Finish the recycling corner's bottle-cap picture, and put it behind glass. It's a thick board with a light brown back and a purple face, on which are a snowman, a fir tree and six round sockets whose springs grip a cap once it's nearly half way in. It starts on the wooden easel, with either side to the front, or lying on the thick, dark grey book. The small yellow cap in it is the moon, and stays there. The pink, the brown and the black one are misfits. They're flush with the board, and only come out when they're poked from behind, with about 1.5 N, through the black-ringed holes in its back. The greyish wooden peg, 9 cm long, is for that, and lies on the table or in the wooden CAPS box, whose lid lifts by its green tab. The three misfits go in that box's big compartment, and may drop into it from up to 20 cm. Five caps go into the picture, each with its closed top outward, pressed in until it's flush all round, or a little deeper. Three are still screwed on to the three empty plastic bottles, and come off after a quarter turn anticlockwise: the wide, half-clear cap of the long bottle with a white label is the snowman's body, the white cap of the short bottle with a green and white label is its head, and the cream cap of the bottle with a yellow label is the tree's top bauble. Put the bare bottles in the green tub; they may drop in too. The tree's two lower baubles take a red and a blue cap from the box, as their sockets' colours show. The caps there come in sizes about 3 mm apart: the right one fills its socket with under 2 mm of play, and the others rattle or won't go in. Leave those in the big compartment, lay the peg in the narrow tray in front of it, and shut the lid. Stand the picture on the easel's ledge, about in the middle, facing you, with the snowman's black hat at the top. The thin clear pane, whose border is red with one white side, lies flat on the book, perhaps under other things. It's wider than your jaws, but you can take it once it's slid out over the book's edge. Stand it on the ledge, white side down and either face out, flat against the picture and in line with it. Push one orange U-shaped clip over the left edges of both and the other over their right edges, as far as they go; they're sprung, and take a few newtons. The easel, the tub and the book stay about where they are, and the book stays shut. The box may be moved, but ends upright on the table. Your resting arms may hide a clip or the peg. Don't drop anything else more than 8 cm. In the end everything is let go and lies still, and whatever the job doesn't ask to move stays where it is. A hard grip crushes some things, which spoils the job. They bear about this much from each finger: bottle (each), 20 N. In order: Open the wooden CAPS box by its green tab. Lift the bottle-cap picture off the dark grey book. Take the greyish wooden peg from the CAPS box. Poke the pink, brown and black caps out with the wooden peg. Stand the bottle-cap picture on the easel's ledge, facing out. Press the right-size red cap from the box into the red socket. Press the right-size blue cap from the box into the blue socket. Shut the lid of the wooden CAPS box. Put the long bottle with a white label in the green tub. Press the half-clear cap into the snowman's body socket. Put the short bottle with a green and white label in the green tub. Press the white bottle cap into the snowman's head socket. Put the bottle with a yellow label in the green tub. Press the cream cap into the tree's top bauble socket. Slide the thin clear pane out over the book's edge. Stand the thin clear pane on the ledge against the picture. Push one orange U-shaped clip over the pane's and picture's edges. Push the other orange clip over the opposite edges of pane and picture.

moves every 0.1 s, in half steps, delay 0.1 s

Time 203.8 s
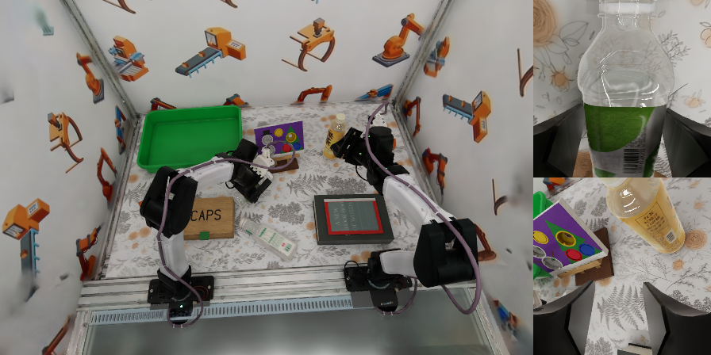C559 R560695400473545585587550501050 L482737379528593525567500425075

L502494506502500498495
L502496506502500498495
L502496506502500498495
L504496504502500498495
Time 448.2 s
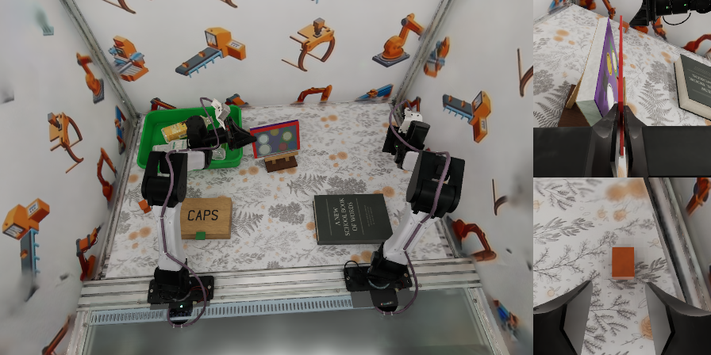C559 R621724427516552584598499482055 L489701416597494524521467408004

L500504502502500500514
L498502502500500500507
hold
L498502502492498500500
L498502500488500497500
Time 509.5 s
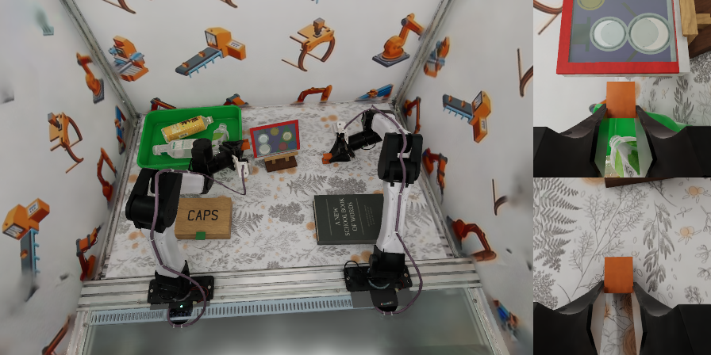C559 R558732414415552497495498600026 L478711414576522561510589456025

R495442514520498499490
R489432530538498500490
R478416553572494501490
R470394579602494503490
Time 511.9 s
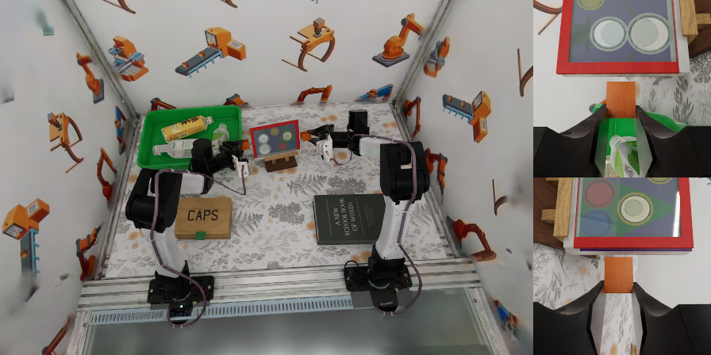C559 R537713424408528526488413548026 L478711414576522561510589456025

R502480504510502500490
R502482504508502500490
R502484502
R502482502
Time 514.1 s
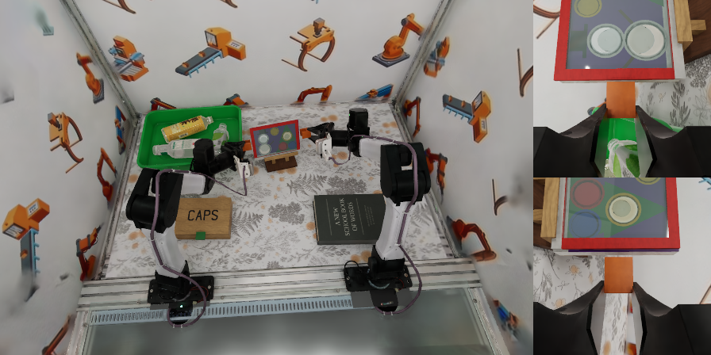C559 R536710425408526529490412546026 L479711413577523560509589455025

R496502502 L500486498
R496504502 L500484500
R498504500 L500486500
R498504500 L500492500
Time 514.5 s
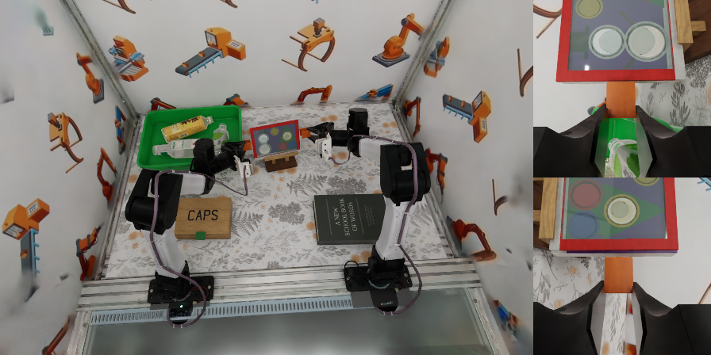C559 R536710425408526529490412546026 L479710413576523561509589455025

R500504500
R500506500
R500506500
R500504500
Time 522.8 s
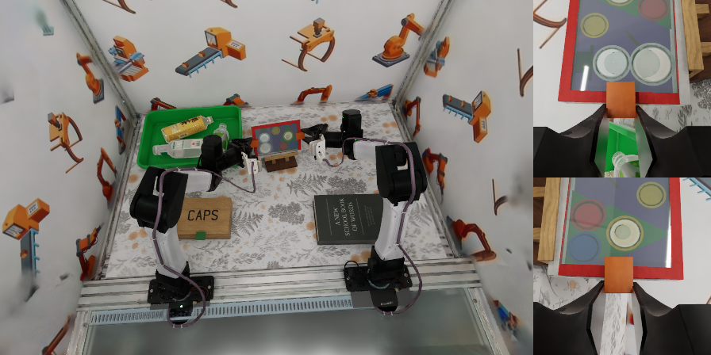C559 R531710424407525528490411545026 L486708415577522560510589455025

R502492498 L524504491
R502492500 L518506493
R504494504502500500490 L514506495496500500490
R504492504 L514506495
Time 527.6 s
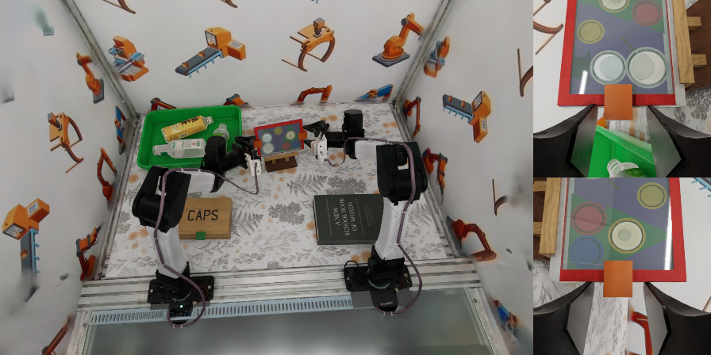C559 R532711424407525528490412546051 L489709414578523559510588453051

R504504498 L490502508
R504504498 L490502508
R504504498 L490502508
R504504498 L490502508
R504504498 L490502506
R504504498 L490502506
R504504498 L492502506
R504504498 L492502506
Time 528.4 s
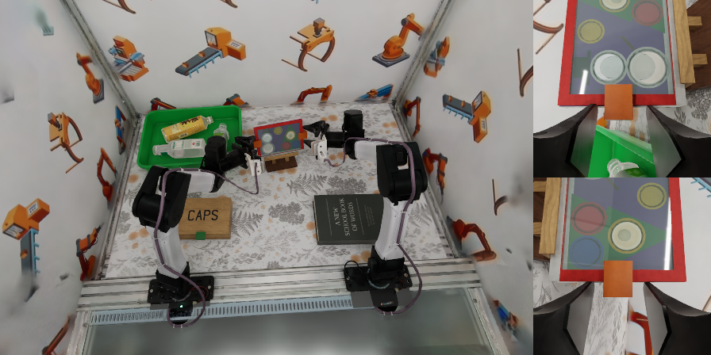C559 R532711424407525528490411545051 L489709414578522559510588453051

R504504500 L492504506
R504504500 L494504504
R504504500 L494504504
R504504500 L494504502
R504504500 L496504502
R504504500 L496504502
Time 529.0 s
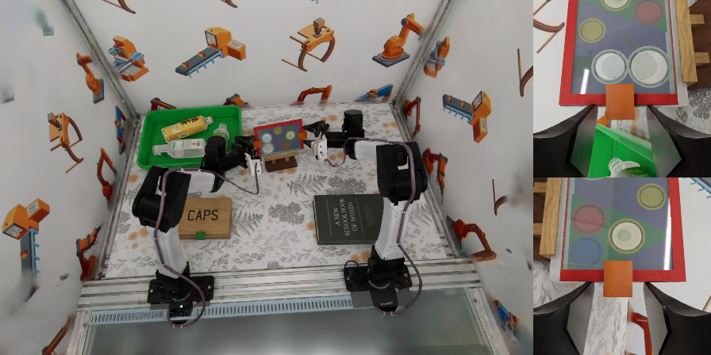C559 R532711424407525528490411545051 L489709415577522560510588454051

R504504500 L496504502
R504504500 L496504500
R504504500
R504504500
R508504498498500498500 L496502496
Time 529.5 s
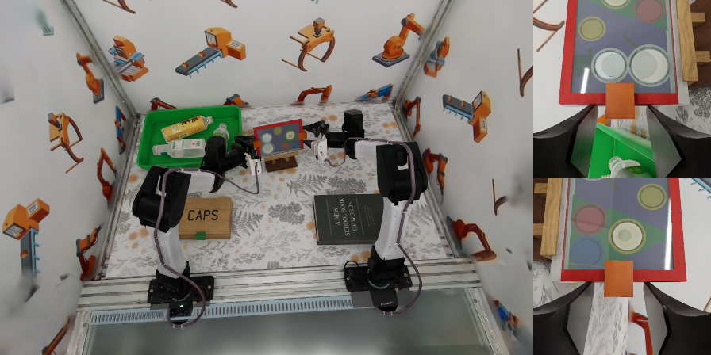C559 R532711424407525527490412546051 L488709415577523560510588454051

R514502499498500498500 L492502492498502500500
R524496497 L483500485
R534490500502500500500 L475498479
R538484500506500498500 L463492470
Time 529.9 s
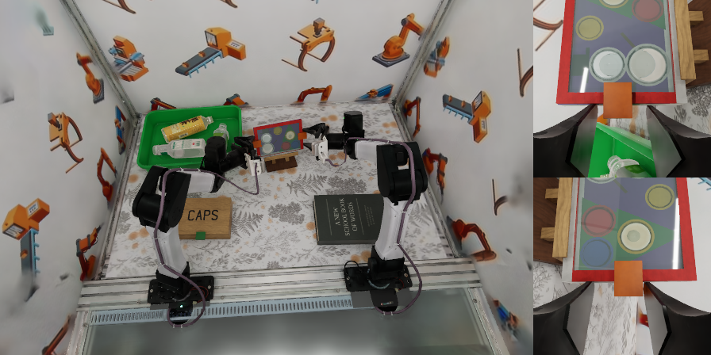C559 R532713422407526525490414551051 L488711414576524560510588453051

R542478504510502498500 L460476464502506498500
R540476504512502497500 L458460458504508496500
R536472504512502497500 L462454458506508496500
R530468505512502497500 L476462465504508496500
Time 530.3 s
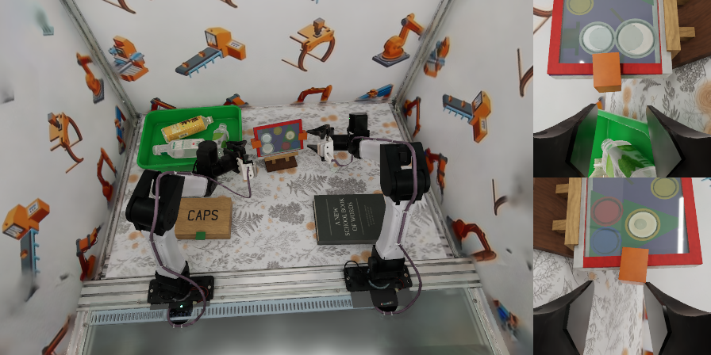C559 R537714421406526524490416553051 L480711411575525561510588453051

R530464505514502497500 L483472467500508498500
R532456505516502497500 L485480469498506498500
R536452506520502497500 L487484471498506498500
R536450508520502497500 L493486476498506498500
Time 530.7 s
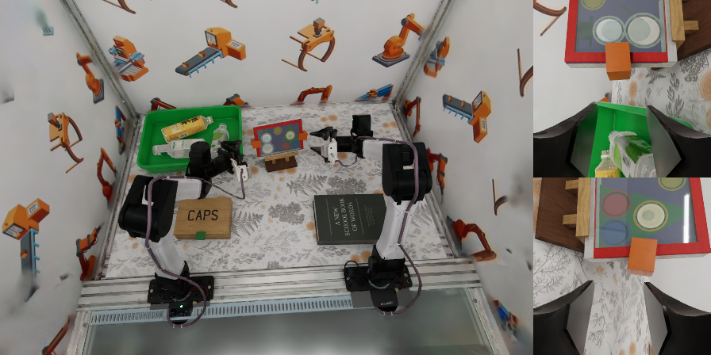C559 R540715420407527523490417555051 L477708409575523562510588455051

R532450507520500497500 L499488480498506498500
R528454507520500497500 L501488482498506498500
R526450509520500497500 L501488482498506498500
R527446513524502497500 L501486482498506498500
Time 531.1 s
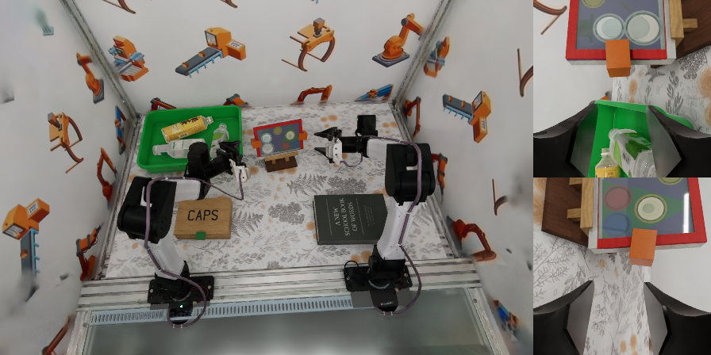C559 R543715419407527523490418556051 L476708408576523561510588454051

R523444517524502497500 L501488486
R519446517524502497500 L498494490
R515450517522502497500 L500502494
R513450517522502497500 L500508496
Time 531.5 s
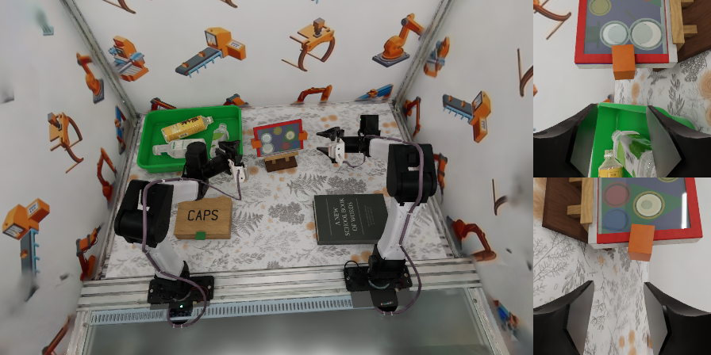C559 R545714418407527524490417555051 L476706406577522560510588454051

R513450517520502497500
R513452517520502497500
R511456517518502497500
R507470512514500497500
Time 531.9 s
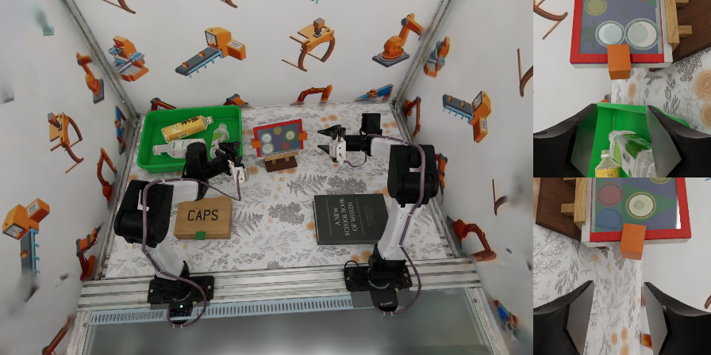C559 R546711419407526525490414551051 L476707406577523559510588453051

R504488508508500498500
hold
R500506500
R500506500
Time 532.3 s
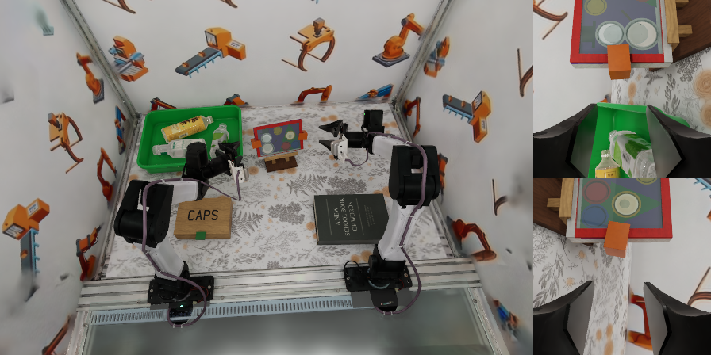C559 R547708420407525527489412546051 L476707406577523559510588453051

R500506500
R500506500
R500506500
R500506500
R500506500
R500504500
R500504500
R483508513504502498460 L505504516502498500460
R469510523506502496460 L509506526504498500460
R463516528506502496468 L512510535504498500468
R467524523502502496488 L510504537506496500488
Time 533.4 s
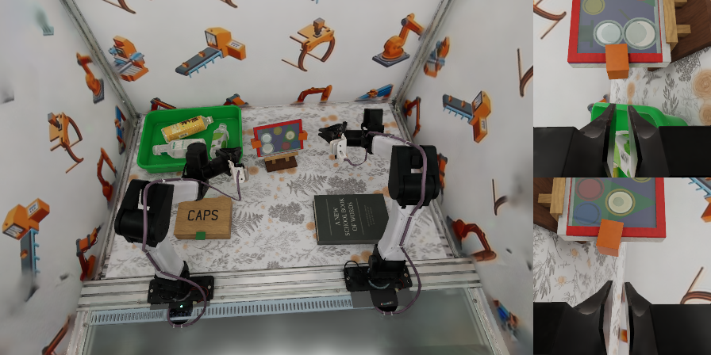C559 R545706422407524528489410542007 L476708406577524559510587452007

R475532519 L512494543508496500500
R483534517492504498500 L516488543510496498500
R483534513492504500500 L518492545510496498500
R481534511490504500500 L518496539508496498500
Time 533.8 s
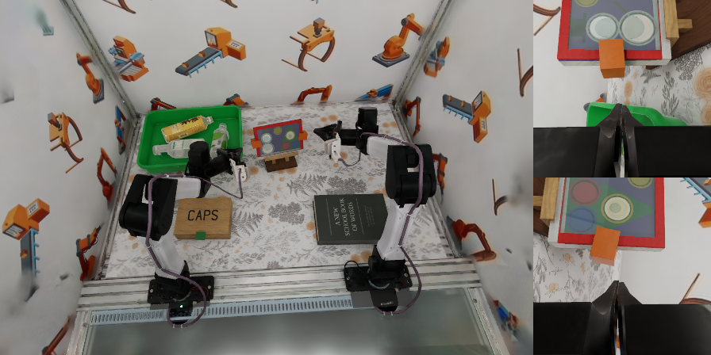C559 R542707424407524528488409539000 L477710409576524560510587452000

R486530509490502500500 L515494533508498498500
R486534507490502500500 L517490533508498498500
R486536509490502500500 L521488533508498498500
R486534509490502498500 L519490529508498498500
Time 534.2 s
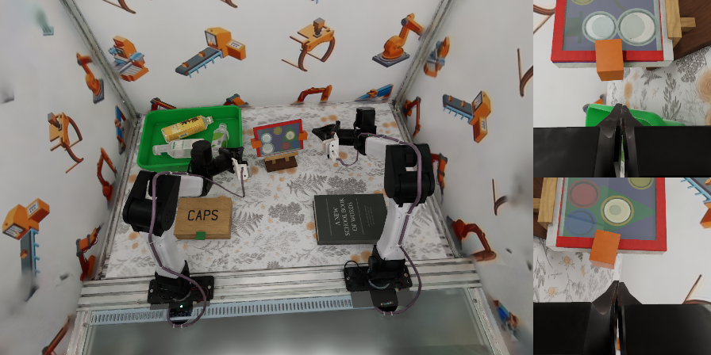C559 R541707424407524528489409540000 L478712411576524560509587452000

R488532507490502498500 L519490525506498498500
R492526508492502498500 L519490523506498498500
R494526508492502498500 L517488523506498498500
R494526508492502498500 L515490523506498498500
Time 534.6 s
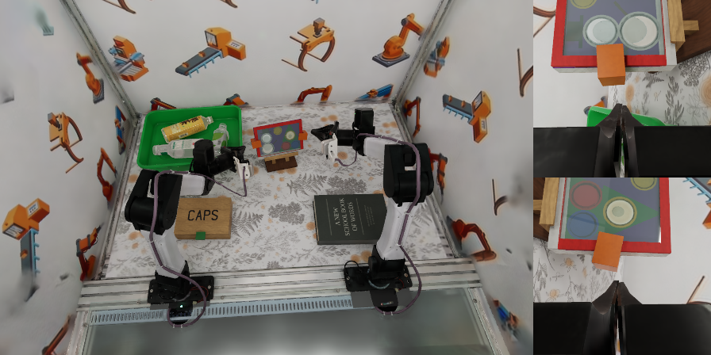C559 R540708424407524528489409540000 L479712412576524560509588453000

R494526508492502498500 L511492521506498498500
R494522506492502500500 L511492521506496498500
R496512504 L511490521506496498500
L511492521506498498500
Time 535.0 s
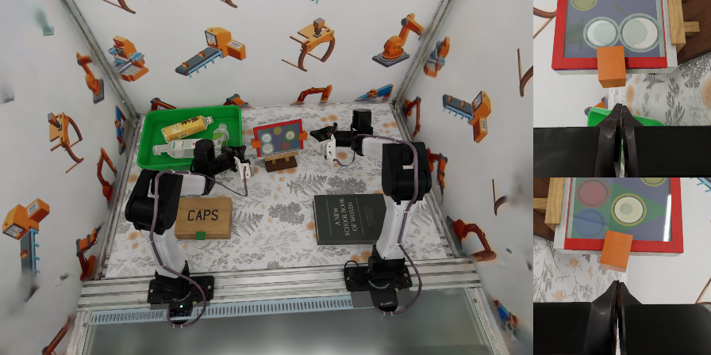C559 R539711425408526528488411543000 L480711413576524560509588453000

L509492516
L503492512
L502494506
L502496502
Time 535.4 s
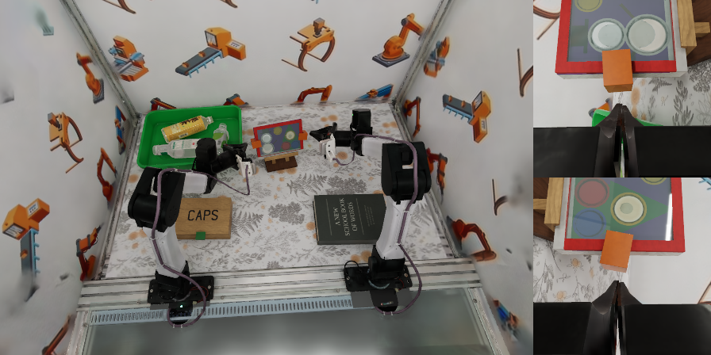C559 R539711425408526528489411544000 L481711415576522561509589456000

hold
hold
hold
R496500500 L504498498496498500500
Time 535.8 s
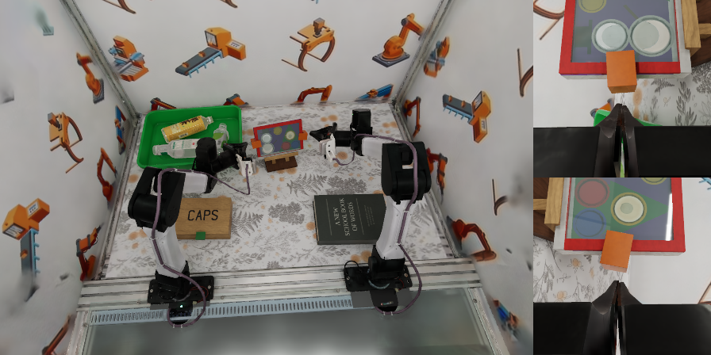C559 R539711425408526528489411544000 L481710415576522561510589456000

R494498500500498504500 L510492496
R490500500 L514492497
R486500497 L514496497
R482500495 L510496498
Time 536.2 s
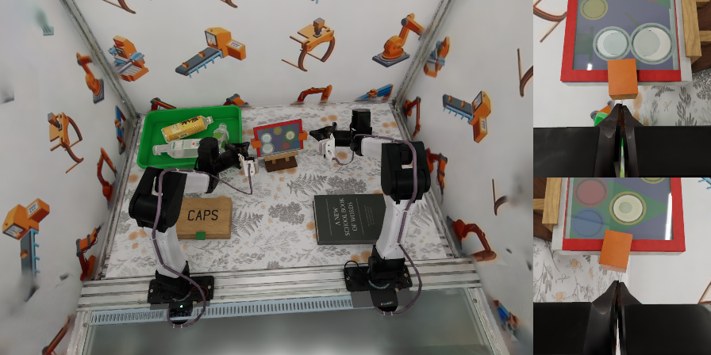C559 R539711426407525528489411544000 L483709415576521561510589456000

R482500491 L510498498
R484500489498498502500 L510498496496502502500
R487504487498496502500 L510500494
R485504483 L514500491496506500500
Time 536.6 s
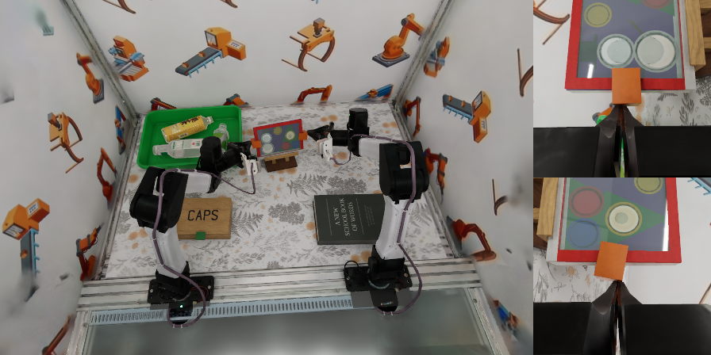C559 R536710426407524527490411544000 L485708415576521562511589457000

R481504481496494502500 L519500489496508500500
R477504477496492502500 L523500485496510500500
R473504475496490504500 L527498483498512500500
R471504473496490504500 L529496483498512500500
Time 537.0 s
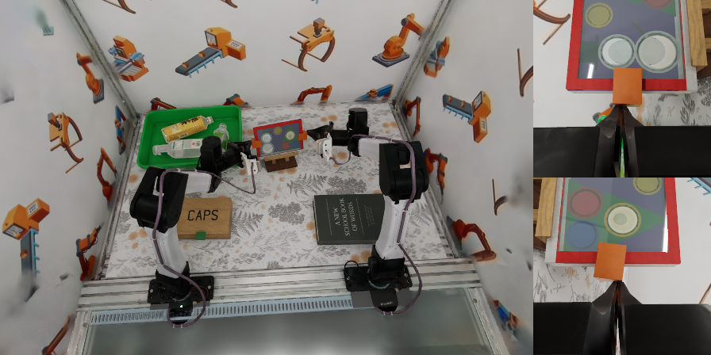C559 R536710426407524527490411544000 L485708415575521562511589457000

R471506471496490504500 L531496483498514500500
R473506473496490504500 L531496483498514498500
R473506473496490504500 L529496483498512500500
R485508479496494502500 L519500489496508500500
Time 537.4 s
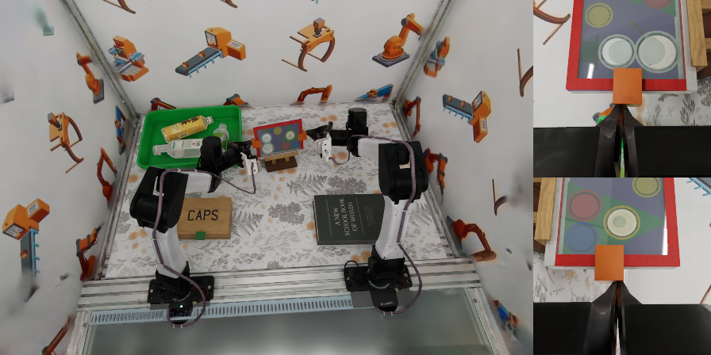C559 R535710426407524527490411544000 L485708416575521562511589457000

R495510488498498500500 L508502492496504502500
R502510492498500498500 L500506496496502502500
R510510494498502498500 L492508496494500502500
R516512495 L486508493
R524512493496500498500 L480508489494502502500
R532512493 L469508487494502502500
R540512496 L463508482494504502500
